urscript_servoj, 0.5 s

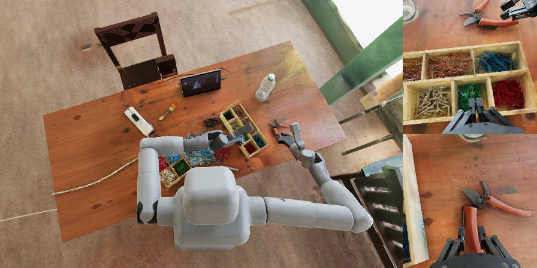R joints 89 97 -128 -102 76 5 7, 408 -434 64, 71 21 -67, 28 -96 0, 22. L joints -67 10 92 -93 -88 37 29, 389 -208 89, 34 -62 -71, -88 -47 -1, 3. Camera 17 36 1271, 31 -1 -95, -1 -100 0
servoj([1.5590, 1.6897, -2.2390, -1.7720, 1.3219, 0.0789, 0.1145]) # right
rq_move(178) # right
servoj([-1.1679, 0.1726, 1.6009, -1.6220, -1.5299, 0.6449, 0.5058]) # left
rq_move(246) # left

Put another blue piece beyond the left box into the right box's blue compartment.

rq_move(175) # right
servoj([-1.1310, -0.0295, 1.5994, -1.3990, -1.3837, 0.5899, 0.3565]) # left
rq_move(254) # left
